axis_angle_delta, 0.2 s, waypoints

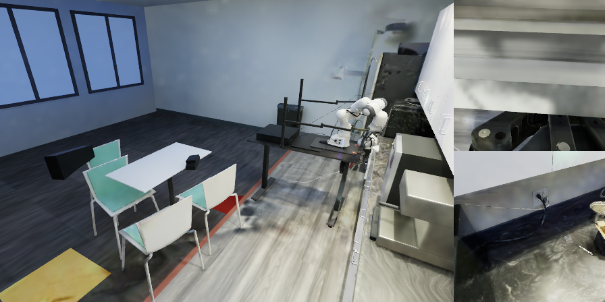R 262 21 -116, 15 8 -99, 1 -100 -8, 0. Camera 162 -2722 1048, -46 78 -41, 86 51 0

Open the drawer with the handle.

position: -1.7 0.1 0.1; rotation: -0.15 0.79 -0.60 2.4; gripper: 0.0
